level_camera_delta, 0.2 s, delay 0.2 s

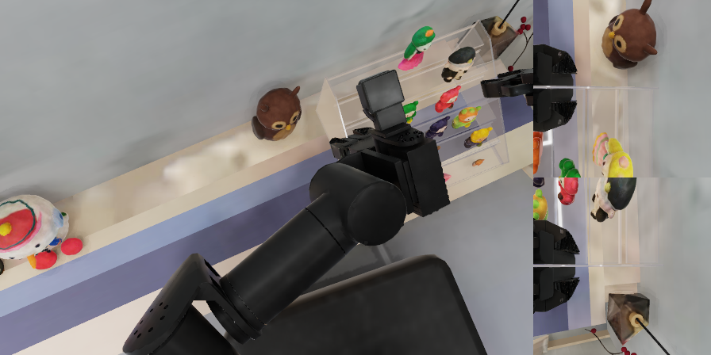R 428 720 353, -15 90 41, 93 -1 36, 3. L 146 716 240, -19 86 47, 93 0 37, 3. Camera 847, 0 97 23, 100 0 0

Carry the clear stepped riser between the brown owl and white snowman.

R489501447500500500497 L490501445500500500497
